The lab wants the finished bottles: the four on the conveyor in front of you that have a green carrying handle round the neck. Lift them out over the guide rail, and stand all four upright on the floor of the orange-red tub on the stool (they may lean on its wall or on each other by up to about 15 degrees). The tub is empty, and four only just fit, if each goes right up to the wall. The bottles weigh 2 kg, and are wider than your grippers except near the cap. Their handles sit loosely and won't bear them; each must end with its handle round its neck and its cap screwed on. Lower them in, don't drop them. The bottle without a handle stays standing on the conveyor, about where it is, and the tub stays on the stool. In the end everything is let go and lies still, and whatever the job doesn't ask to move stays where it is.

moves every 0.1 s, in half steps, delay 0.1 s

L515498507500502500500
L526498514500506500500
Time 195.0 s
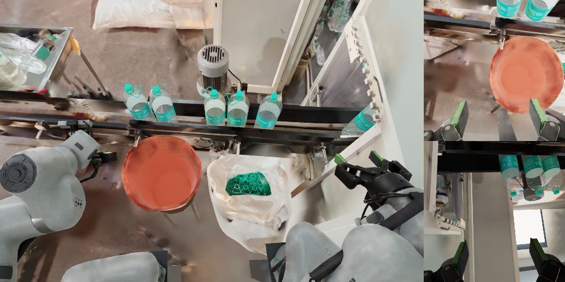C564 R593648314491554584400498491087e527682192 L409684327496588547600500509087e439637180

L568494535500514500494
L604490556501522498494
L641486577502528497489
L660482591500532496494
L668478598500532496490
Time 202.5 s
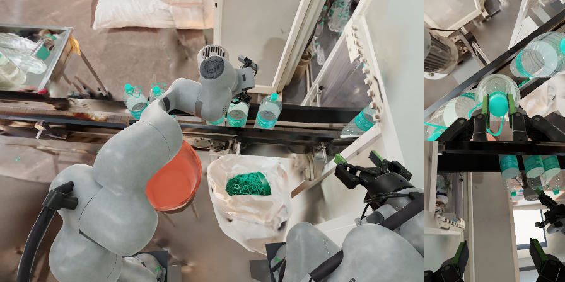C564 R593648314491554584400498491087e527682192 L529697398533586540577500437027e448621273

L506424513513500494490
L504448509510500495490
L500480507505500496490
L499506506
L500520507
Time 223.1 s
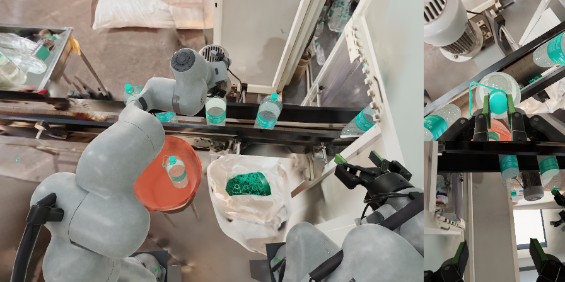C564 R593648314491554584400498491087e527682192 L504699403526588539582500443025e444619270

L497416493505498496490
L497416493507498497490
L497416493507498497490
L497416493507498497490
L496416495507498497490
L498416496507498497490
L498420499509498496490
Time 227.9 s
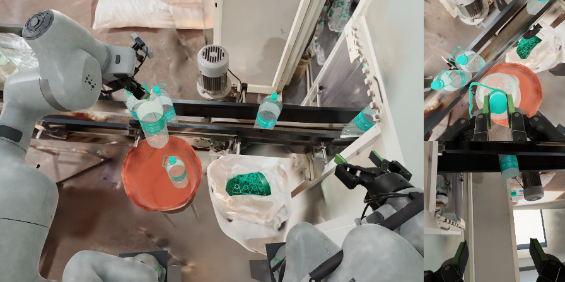C564 R593648314491554584400498491087e527682192 L442656366528592529565504424025e425613228

L418576416496520491490
L445590430496516491490
L465602443498512492490
L491618459498506492490
L508630472500504493490
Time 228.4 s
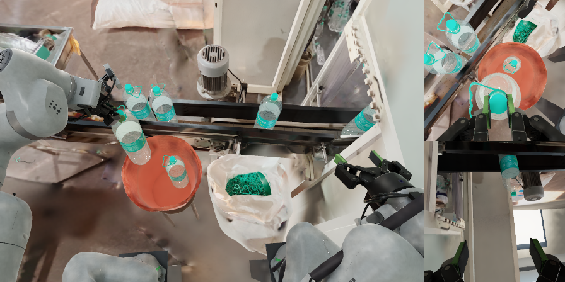C564 R593648314491554584400498491087e527682192 L425673355532592525558501419025e421614221

L523636482501502494490
L533638485500502493490
L538638488500500493490
L539638494498500492490
L539638501499500490490
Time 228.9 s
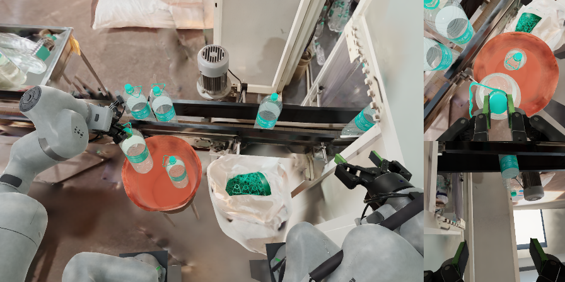C564 R593648314491554584400498491087e527682192 L425699354531592525558503418025e421614222

L538640507498500492490
L535636512498500492490
L535634512496500491490
L531632515495500492490
L528630515497500493490
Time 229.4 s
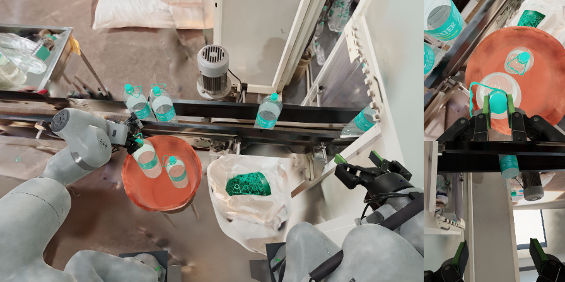C564 R593648314491554584400498491087e527682192 L428724357532591526557503418025e422613236

L528630515496498495490
L525632516496498495490
L521622516
L517610515
L510580514
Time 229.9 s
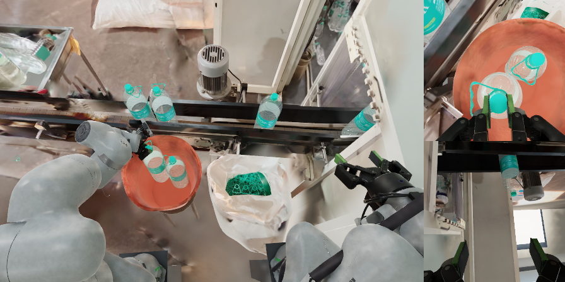C564 R593648314491554584400498491087e527682192 L432747361533591525557502418025e428613255

L506556513
L503528507
L502510501501496494490
L501502494501496494490
L501502491501496494490
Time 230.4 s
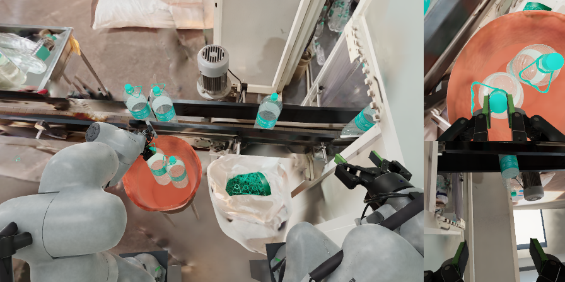C564 R593648314491554584400498491087e527682192 L433754363533592523556501417025e433616265

L501502491501496494490
L501502491501496494490
L502502489500496496490
L502502489
L502502489
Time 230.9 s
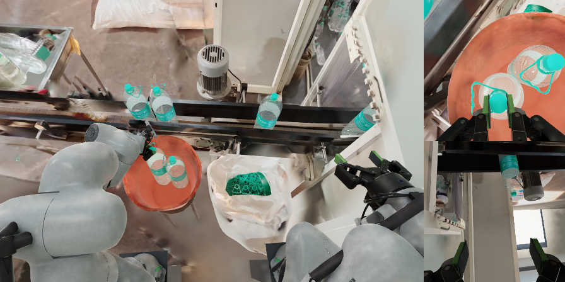C564 R593648314491554584400498491087e527682192 L432754364534591525557501418025e433616265

L503502488
L505502489
L505502489
L506500490
L504498493
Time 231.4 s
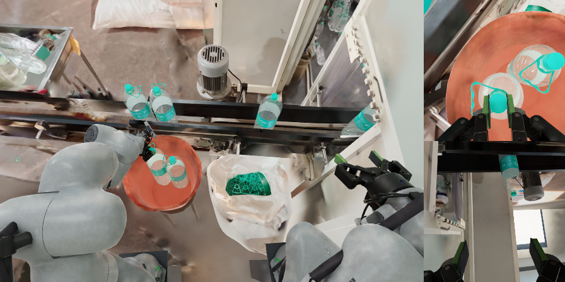C564 R593648314491554584400498491087e527682192 L432754363534591525558501418025e433616265

L505496496
L503494499
L501494498
L501500498
L501508498
L501516498
L501524498
L501532498
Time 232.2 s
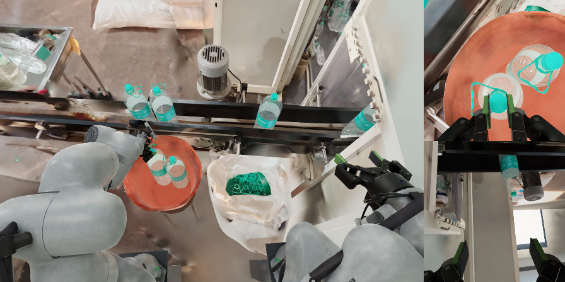C564 R593648314491554584400498491087e527682192 L433755362535590525558501418025e433616266

L501540498
L499544494
L494546491
L491542485495500504490
L487536480495500504490
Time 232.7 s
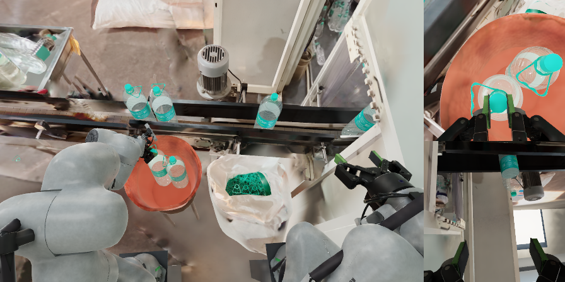C564 R593648314491554584400498491087e527682192 L434757361536590526558500418025e433616266

L486528477
L484528469497502505490
L486528470497502505490
L488528471495502504490
L488528474495500504527
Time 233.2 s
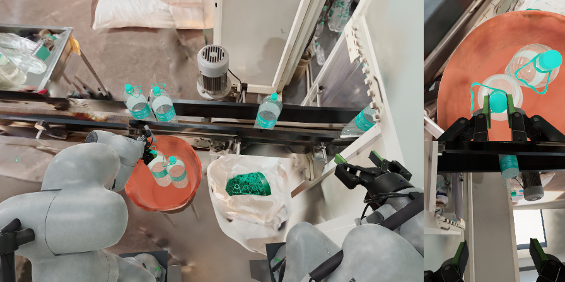C564 R593648314491554584400498491087e527682192 L433757360536589527558501418025e433616266

L489528476495500504527
L490528478495500504527
L492532476494502506520
L493540470491502504507
L493542474490502505500
